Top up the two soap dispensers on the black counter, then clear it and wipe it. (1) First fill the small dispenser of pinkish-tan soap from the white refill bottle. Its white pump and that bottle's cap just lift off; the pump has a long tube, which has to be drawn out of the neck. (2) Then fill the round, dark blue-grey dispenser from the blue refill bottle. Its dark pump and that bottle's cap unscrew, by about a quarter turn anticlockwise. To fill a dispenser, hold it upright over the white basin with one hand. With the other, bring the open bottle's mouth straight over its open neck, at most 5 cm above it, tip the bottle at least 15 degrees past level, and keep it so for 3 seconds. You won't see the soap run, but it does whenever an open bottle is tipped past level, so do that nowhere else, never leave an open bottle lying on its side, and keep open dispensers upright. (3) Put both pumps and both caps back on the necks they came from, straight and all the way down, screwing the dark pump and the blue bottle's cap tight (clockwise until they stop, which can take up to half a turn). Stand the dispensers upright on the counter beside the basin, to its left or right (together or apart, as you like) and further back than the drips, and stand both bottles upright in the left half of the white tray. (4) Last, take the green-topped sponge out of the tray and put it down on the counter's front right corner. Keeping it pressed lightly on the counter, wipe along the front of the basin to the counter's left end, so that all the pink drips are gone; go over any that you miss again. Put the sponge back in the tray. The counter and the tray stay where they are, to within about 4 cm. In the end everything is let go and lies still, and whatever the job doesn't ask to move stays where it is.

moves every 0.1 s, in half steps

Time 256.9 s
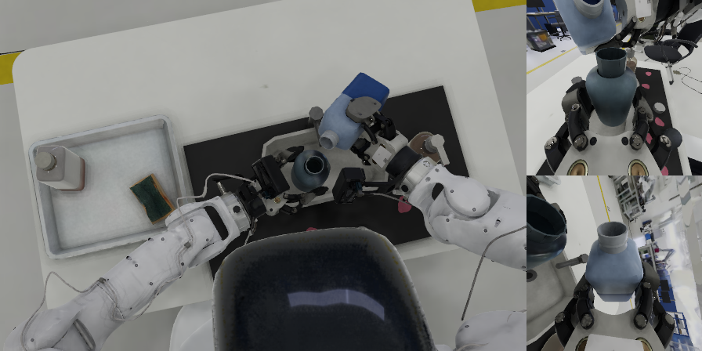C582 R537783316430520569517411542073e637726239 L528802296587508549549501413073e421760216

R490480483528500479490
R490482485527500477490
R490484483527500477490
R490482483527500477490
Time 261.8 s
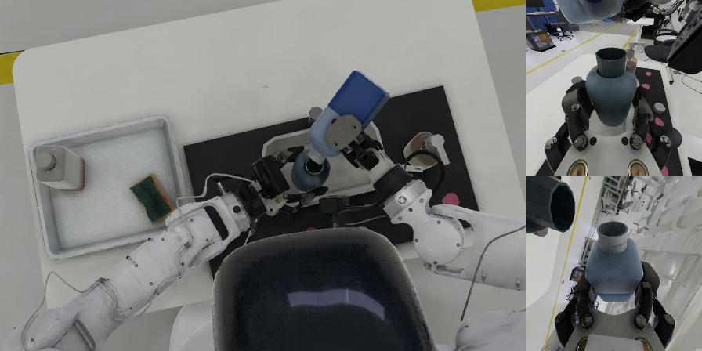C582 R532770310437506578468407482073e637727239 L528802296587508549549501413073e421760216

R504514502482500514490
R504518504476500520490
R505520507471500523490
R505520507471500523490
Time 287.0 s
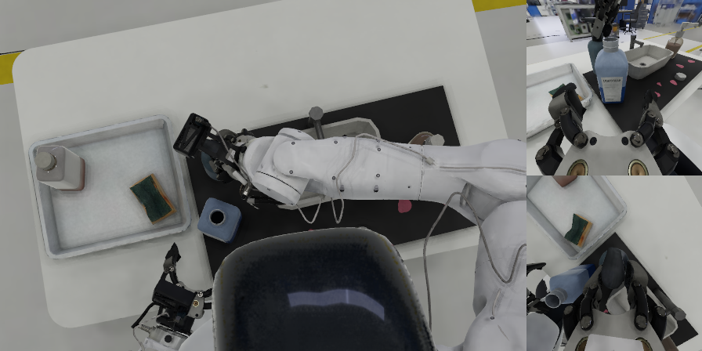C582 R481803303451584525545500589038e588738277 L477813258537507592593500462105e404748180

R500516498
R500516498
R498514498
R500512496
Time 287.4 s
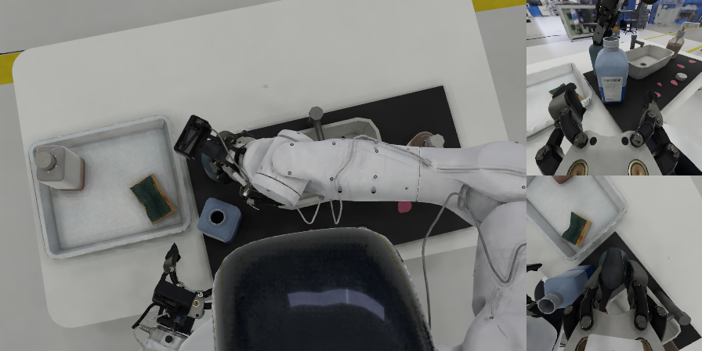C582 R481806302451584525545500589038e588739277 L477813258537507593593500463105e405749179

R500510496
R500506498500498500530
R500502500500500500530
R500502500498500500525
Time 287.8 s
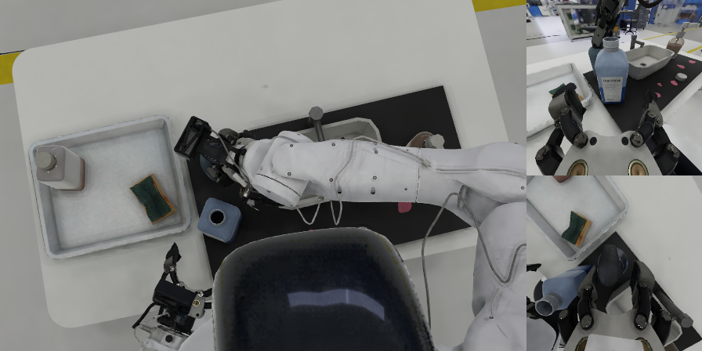C582 R481807302451584525545500589062e588740277 L477813258537507593593500463105e405749179

R502502498498500500508
hold
hold
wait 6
R513474495 L510504523500500500495
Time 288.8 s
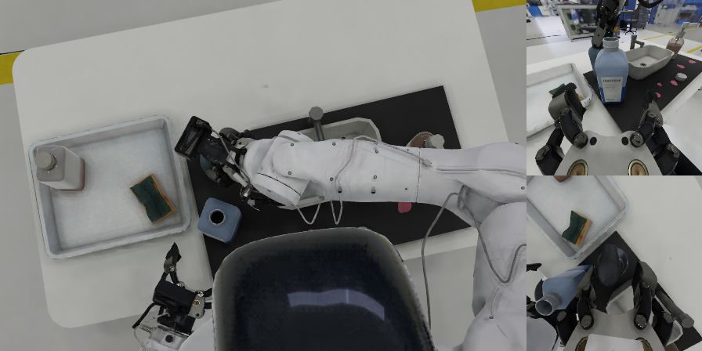C582 R481806302451584524545501589067e589739276 L477813259537507593593500463104e405749180

R525446489 L519506548500500500495
R521446494 L517500550
R530458487 L515498550502500500484
R549464477 L518502554502500500484
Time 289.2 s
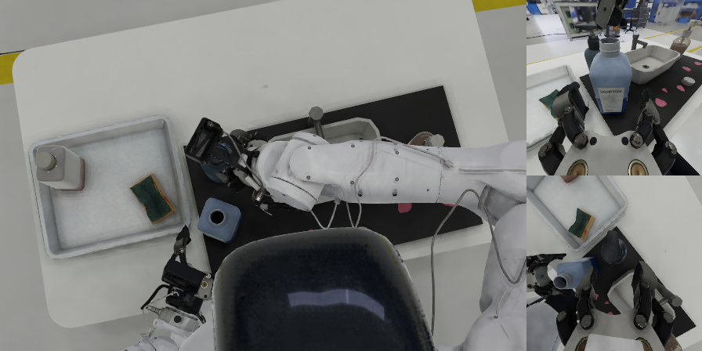C582 R487797299451584524545501589067e596736276 L481815268537508593593500463091e407753183

R544470483 L517498550502500498490
R544494481502498500500 L509498533
R553514473 L506500523
R564528467 L506500523
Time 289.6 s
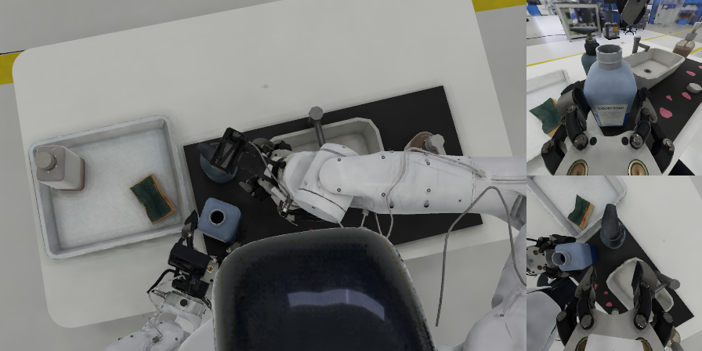C582 R498797294451584524545500590067e606734273 L483815274537507592593499463085e410755186

R539518478 L504500517
R538518480500498500500 L499498508502498500460
R547522475 L498500502500498500460
R564534467498498498500 L500500502500500500460
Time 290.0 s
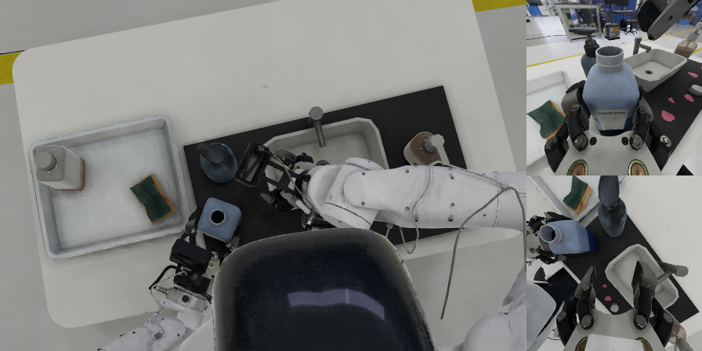C582 R507801289450584524544500590067e615733267 L483815276537507593593500463073e410755187

R543522474 L500500502500500500460
R543522478 L500488500500500500460
R549524475502498500500 L500478500500500500460
R564534467 L500470500
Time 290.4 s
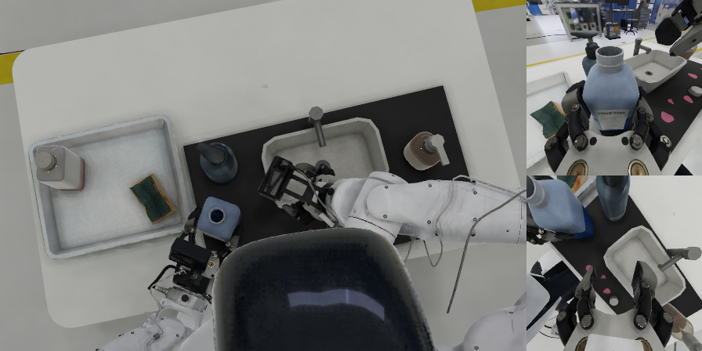C582 R517806285451584524543500590067e623731260 L483813276536508593593499464073e409755187

R543522474 L500478500
R543522474498498500500 L502480498
R549524473 L500478498
R566534469 L502474498
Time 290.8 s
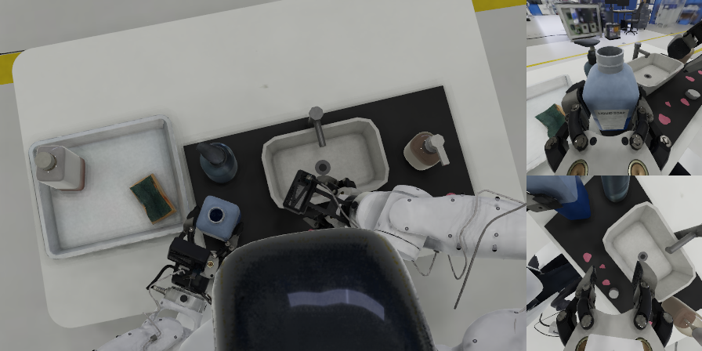C582 R527810280450584523542500591067e630728253 L483809276536508593593499464073e407753187

R545522477500498498500 L502482500
R543522474 L502490498
R549524473 L500494498
R564534465 L500494498
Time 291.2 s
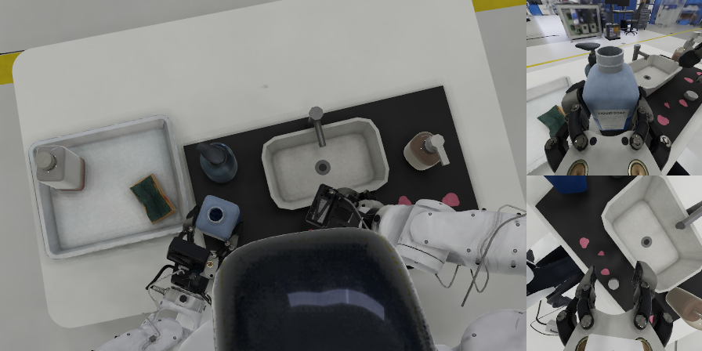C582 R536815275450584523541499591067e635724247 L483808276537507593593499463073e406752187

R545522477 L502496500
R545522475498498498500 L502496500
R547524477
R553528473
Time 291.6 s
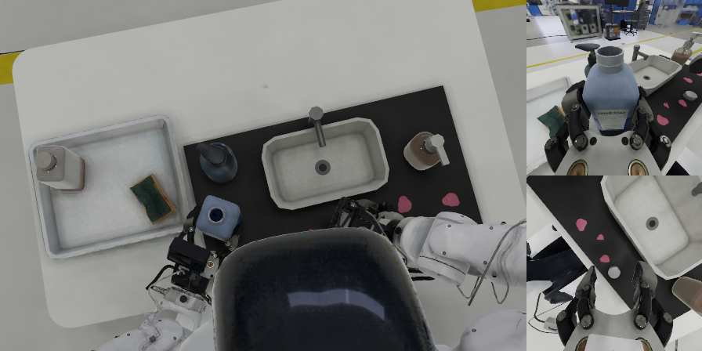C582 R546819270450584522540499592067e639720241 L483807276537507593593499463073e406752187

R543522478
R528514485
R521512488500498500500
R519510490
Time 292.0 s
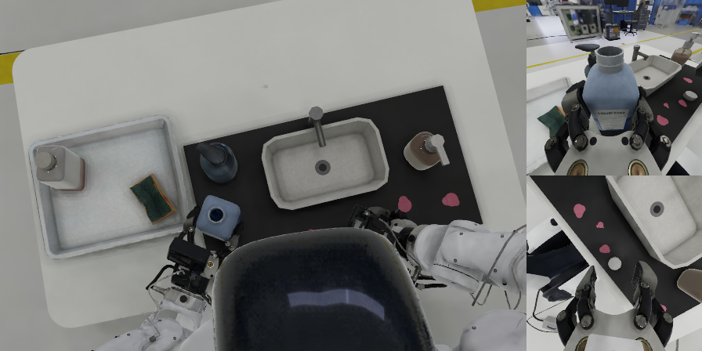C582 R551822267450584522539500592067e640717238 L483807276537507593593499463073e406752187

R523512490
R517510492
R515508492
R513506491
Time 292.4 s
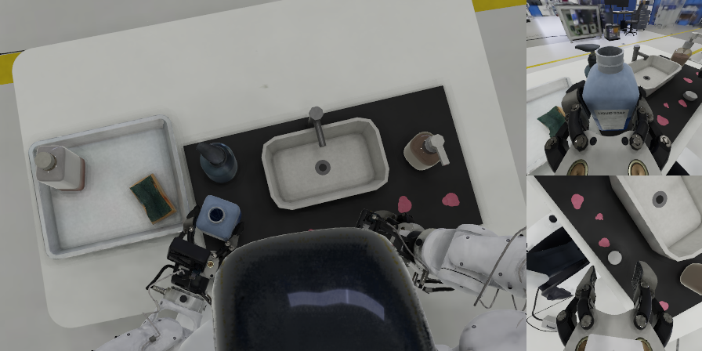C582 R554824265450584522539499592067e641716236 L483807276537507593593500463073e406752187

R513508491
R513508493
R509506495
R504502498
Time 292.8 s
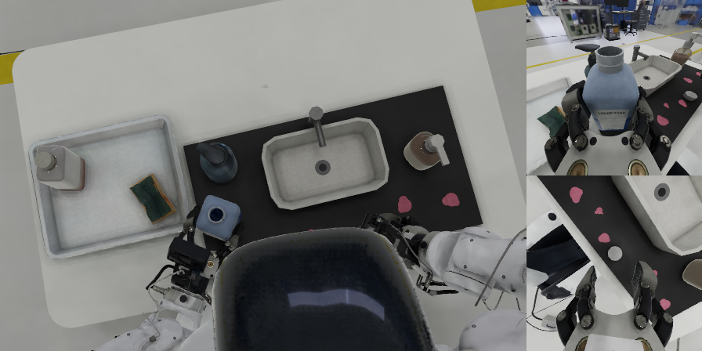C582 R556825264451584522539500592067e641716235 L483807276537507593593500463073e406752187

hold
hold
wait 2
R491520505500498500487 L510494503500510500490
R481538510500498500487 L517486506500522500490
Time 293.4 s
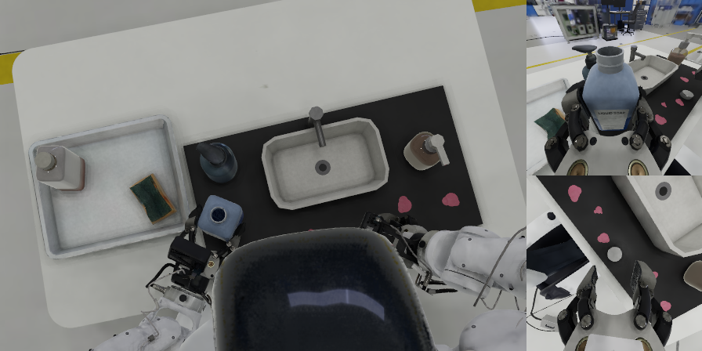C582 R555827265451584521539499592059e640718237 L485806276542507591591499458073e405751188

R475546511500500500487 L523480512500532502490
R473544509500500500494 L527476515500536502490
R479534506 L529474515500536500490
R485524504 L529474515500536500490
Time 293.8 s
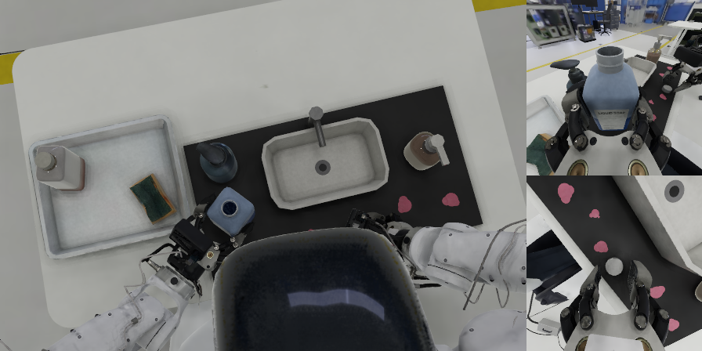C582 R551835267450584521538499592050e637725242 L491802278564508577577499436073e400747195

R494514501498500500460 L529476515500536502490
R496504500500500500460 L526474519502536502490
R498480502500500500463 L526474519502536500490
R496458502500500500470 L524478519500534502490
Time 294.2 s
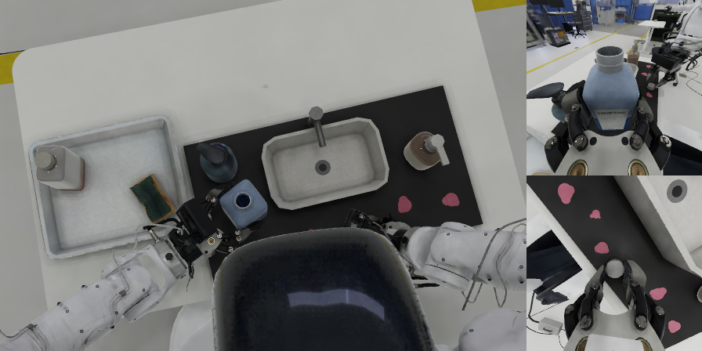C582 R551835267451584521538500592032e636725243 L497797279580508559560499420073e397744201

R487438511504496504470 L522480518500532502490
R478430518507490507470 L524478517502530500490
R480442518508492505490 L518484516502522500490
R476444520509490507490 L517486514500520500490
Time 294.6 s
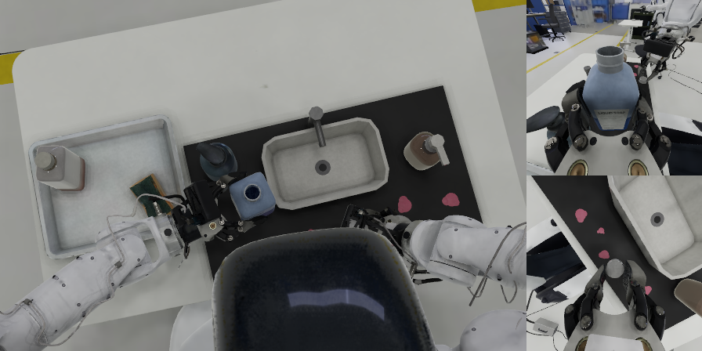C582 R547821269446582521533498594032e639719240 L502793282592508539540499408073e398743210

R470440521509486509490 L519486512498522500490
R467434529511486509490 L521484514500524500490
R480458520508492505490 L513490511502514500490
R480458518508492505490 L511490511500512500490
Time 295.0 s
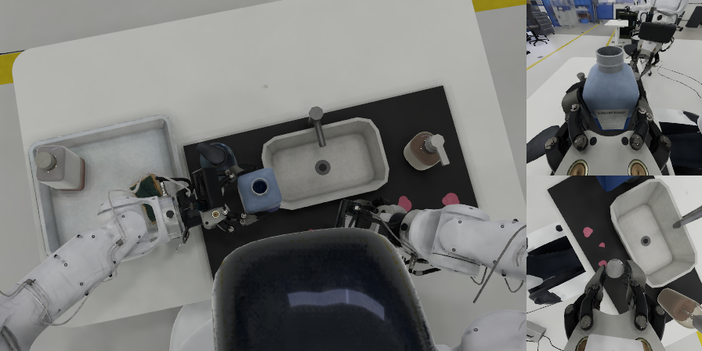C582 R542811272440578520525494597032e640716239 L505791283596509526526499404073e400743216

R474446519509488507490 L515488508498520500490
R467432527511486509490 L521482514500524500490
R480458518508492505490 L513488513500512500490
R480458520508492505490 L511490509500508500490
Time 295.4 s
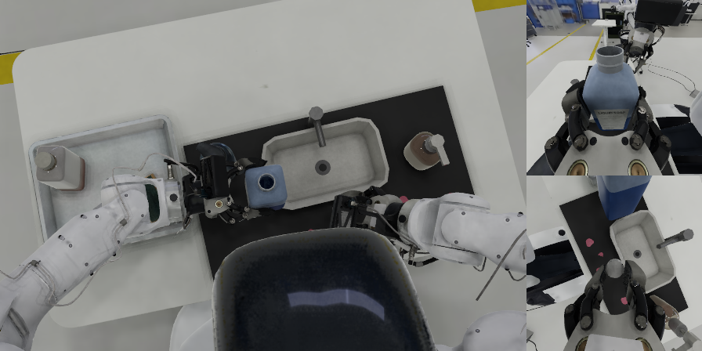C582 R536801276435574519518490598032e640714239 L507789284599509514514499401073e402743222

R474448519509488507490 L512492505500512500490
R467432527513486509490 L513488509500514500490
R480458518508490505490 L507492509500508500490
R478456518508490505490 L504496504
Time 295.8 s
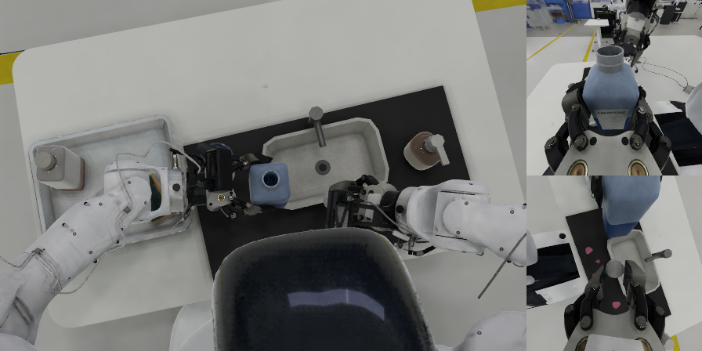C582 R532792279431570518510485598032e641713239 L509787285599510507507499400073e404743226

R472446519509488507490
R465432526511486509490
R478456518507492507490
R478456518507492507490
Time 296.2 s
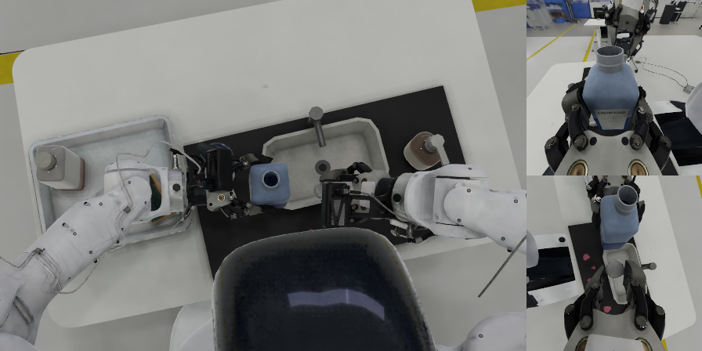C582 R527782283426566516503480598032e640713241 L509787285599510507507499400073e404743226

R470446517509486507490 Le499490512
R463432526513484509490 Le499490514
R478456520507492507490e495510508
R480456518507492507490e495512508 L498500504
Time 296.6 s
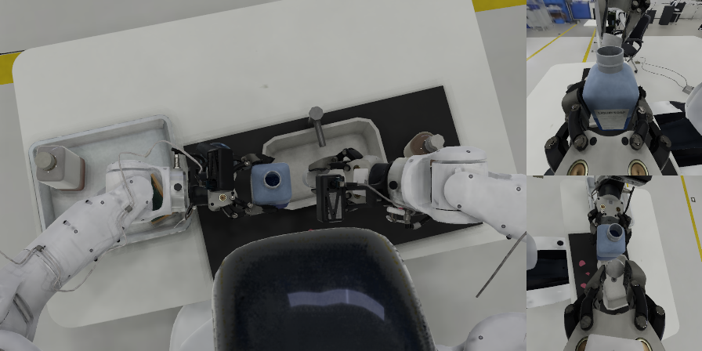C582 R521772286422561513496474596032e639714243 L509787285599509507507499400073e403742227

R472448515507488507490
R468440521509486507490
R480460516508492505490
R480474500507492507490
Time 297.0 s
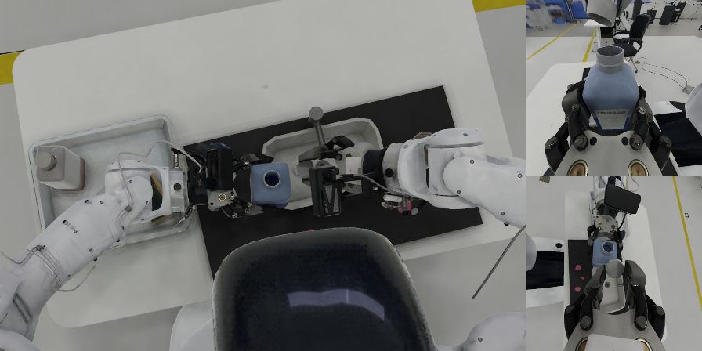C582 R517763288418557510489469595032e637715246 L509787285599509507507499400073e403741227

R473480485507488507490
R474480483507488507490 Le499490510
R484492482506494505490 Le499490512
R492502481
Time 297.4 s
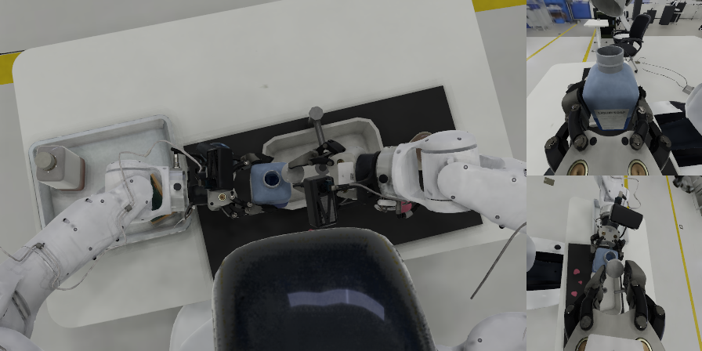C582 R513761285416554507485464592032e637715248 L509787285599509507507499400073e403740228

R494508479500498502490
R496508483502496502490
R496508485
R496506485
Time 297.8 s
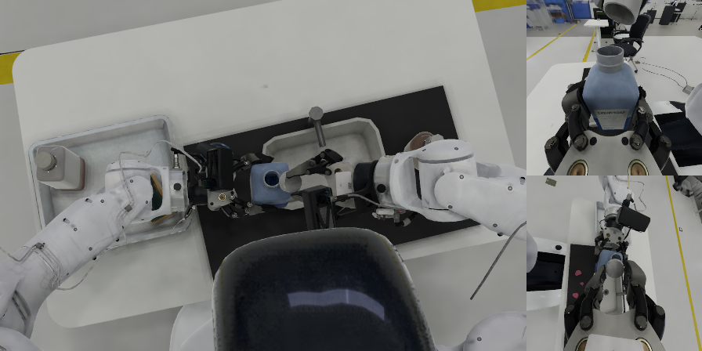C582 R512762282415553506484463592032e637716247 L509787285599509507507499400073e403740228

R496506485
R497504490
R498502496
hold
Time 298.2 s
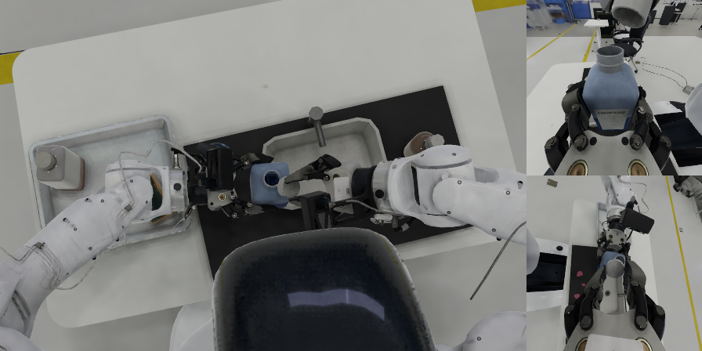C582 R511762281415553506484464592032e636716248 L509787285599509507507499400073e403740229

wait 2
R491506509493498487490
R484512516484498476490
R474504521488498479490
R472506521490498481490
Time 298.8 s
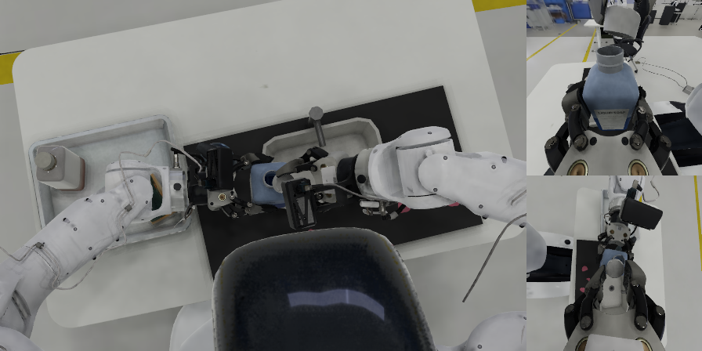C582 R509766283424565500479476595032e631719256 L509787285599509507507499400073e403740229

R479508512493498487490
R485508508499500494490
R494510503
R496506502
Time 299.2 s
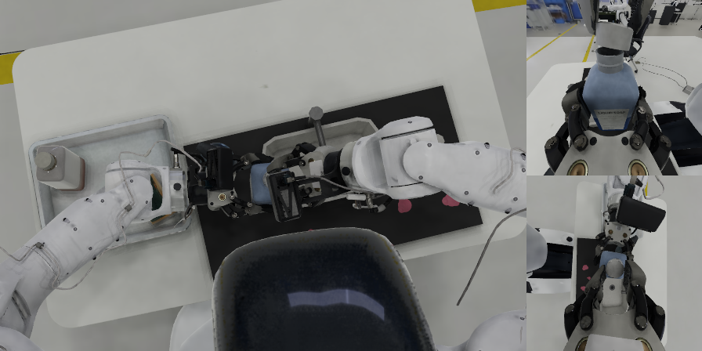C582 R506767284427568498477478595032e627720261 L509787285599509507507499400073e403740229

R496502504
R491502505
R491500507
R491500505498500498490 Le499492510
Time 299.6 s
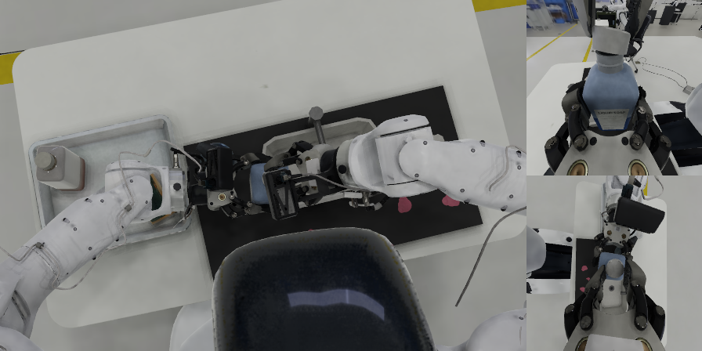C582 R505768285427569498477479595032e625721263 L509787285599509507507499400073e403740229

R493500505495500491490 Le499492510
R492500503493500489490
R491498505493500489490
R494498503493500489490
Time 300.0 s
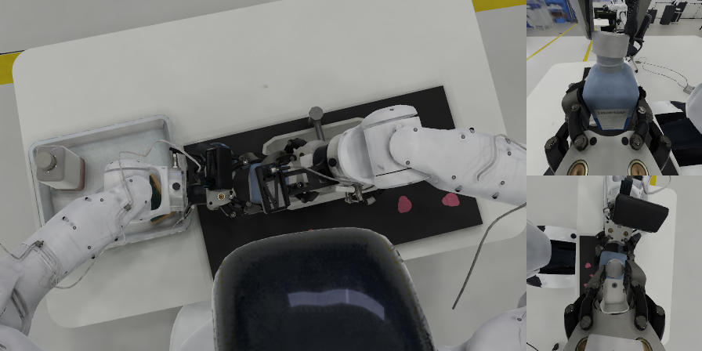C582 R504768286433574494476486596032e622720267 L509787285599510507507499400073e403739229

R494498503495500489490
R494498503495500489490
R494498503493500489490
R494498503493500489490
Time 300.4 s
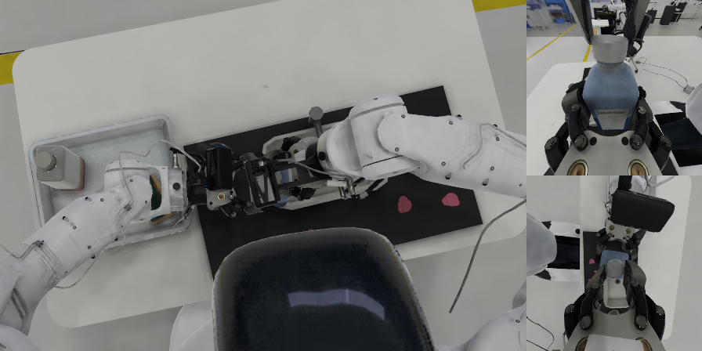C582 R504769286440580490475493597032e617719271 L509787285599509507507499400072e403739229

R493496505493500489490
R494496503495500489490
R496500504495500491490
R498502502495500491490
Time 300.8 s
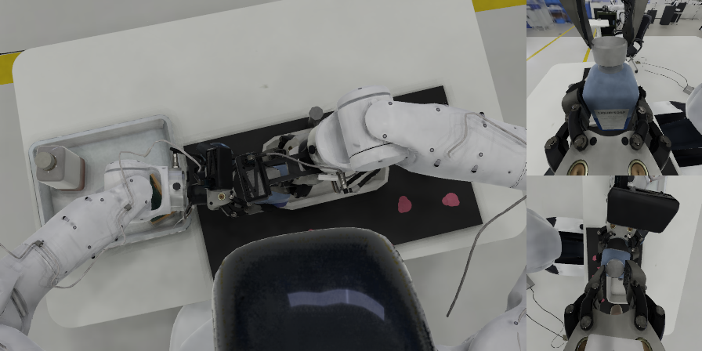C582 R504770286447584486475500597032e614718274 L509787285599509507507499400072e403739230

R500502500
R500502500
R500506500
R500510500
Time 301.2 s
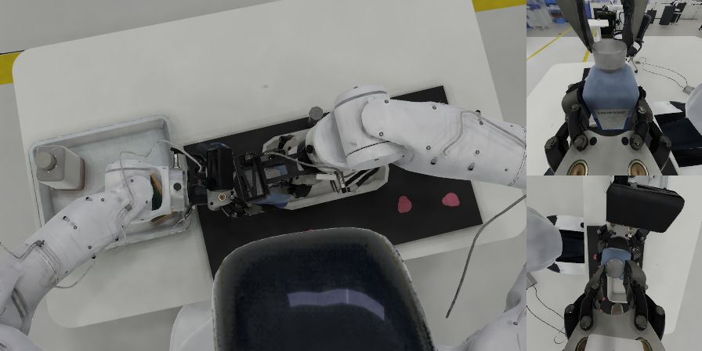C582 R504771286448584486475500597032e613718275 L509787285599509507507499400072e403739229

R500506500500506502490 L500502500500494500490
R500504502500512500490 L500498502500488498490
R498502500500518500490 L500496500498480498490e484496480
R498500500500524500490 L498498502500476500490e483496472
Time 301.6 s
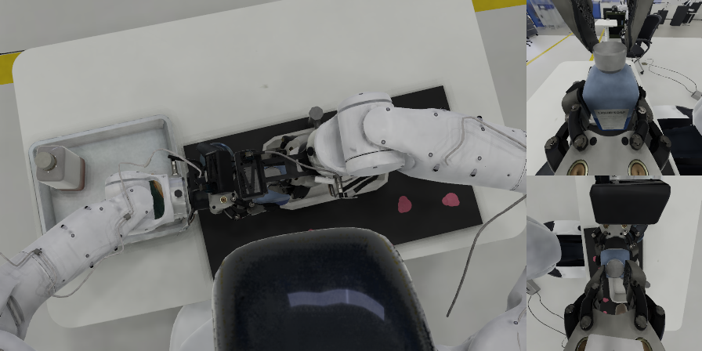C582 R504771286447584492486500599032e614719274 L509788286598509518518499402072e401739226

R500500498500526500490e509516489 L498498496500474500490
R500500498500526500490e507516489 L500498498498474498490
R498500498500526502490 L500498498498474498490
R498500500500526502490 L498498500500472500490
